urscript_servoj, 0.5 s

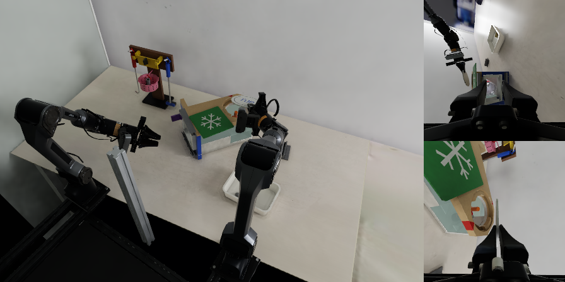R joints 0 103 -63 -73 -41 -24, 482 -157 225, 73 62 -30, 34 5 94, 4. L joints 10 82 -21 87 -60 43, 236 118 159, 37 -84 -39, -29 29 -91, 29. Camera -352 -370 993, 60 27 -75, 41 -91 0
servoj([-0.0008, 1.7903, -1.1023, -1.2796, -0.7120, -0.4155]) # right
rq_move(245) # right
servoj([0.1719, 1.4289, -0.3636, 1.5217, -1.0471, 0.7576]) # left
rq_move(180) # left

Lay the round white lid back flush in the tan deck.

servoj([-0.0457, 1.8632, -1.1987, -1.4823, -0.8883, -0.4750]) # right
rq_move(255) # right
rq_move(177) # left
